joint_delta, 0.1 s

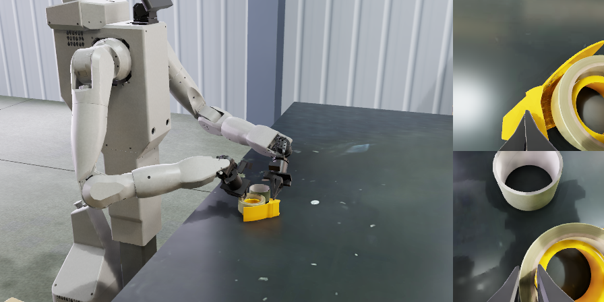R joints -8 -25 34 103 15 -43 57, 467 7 64, 15 61 -78, 96 -28 -4, 16. L joints 26 26 -38 -80 -4 19 66, 588 17 72, 2 -71 -70, -100 -3 0, 0. Camera 982 -1669 885, -31 89 -34, 94 33 0

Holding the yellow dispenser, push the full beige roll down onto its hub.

R502504499498507503499484
